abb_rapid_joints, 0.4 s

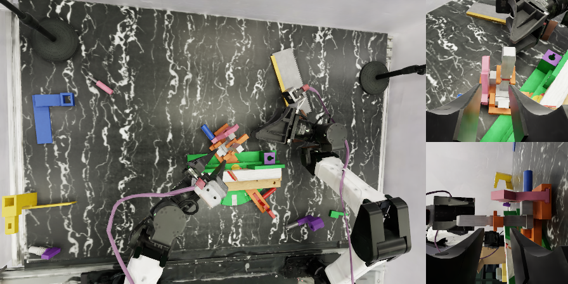R joints 8 140 74 65 -69 89, 446 -63 84, 20 98 -1, 1 -1 -100, 32. L joints -24 92 40 42 24 4, 382 61 148, 66 -74 -15, -75 -67 2, 31. Camera 458 179 723, -6 -18 -98, 2 -98 18
T_ROB_R: MoveAbsJ [8.4,139.5,73.6,64.9,-69.3,88.5], vmax, fine, tool0;
T_ROB_R: g_MoveTo 32.0;
T_ROB_L: MoveAbsJ [-23.9,92.1,40.0,42.1,24.0,3.7], vmax, fine, tool0;
T_ROB_L: g_MoveTo 31.3;

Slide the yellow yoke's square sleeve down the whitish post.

T_ROB_R: g_MoveTo 32.1;
T_ROB_L: MoveAbsJ [-19.9,90.1,44.3,21.7,14.9,-8.8], vmax, fine, tool0;
T_ROB_L: g_MoveTo 30.9;
